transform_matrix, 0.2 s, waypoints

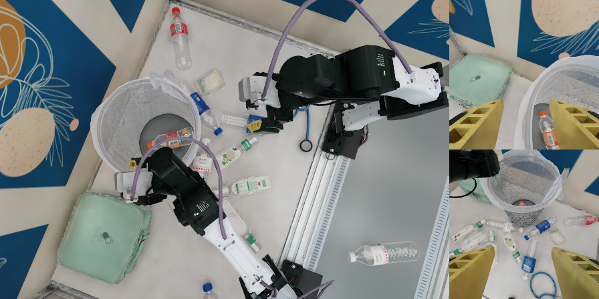R 326 -154 393, 65 29 -70, 41 -91 0, 73. L 542 96 303, 83 25 -49, 36 -92 15, 60. Camera 325 17 985, 4 -10 -99, -94 -35 0
right matrix: 0.637 0.414 0.650 0.326 0.291 -0.910 0.294 -0.154 0.714 0.002 -0.700 0.393; gripper: 0.073
left matrix: 0.417 0.361 0.834 0.542 0.303 -0.921 0.246 0.096 0.857 0.150 -0.493 0.303; gripper: 0.060

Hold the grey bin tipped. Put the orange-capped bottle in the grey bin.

right gripper: 0.074
left matrix: 0.364 0.343 0.866 0.529 0.311 -0.921 0.234 0.093 0.878 0.184 -0.441 0.338
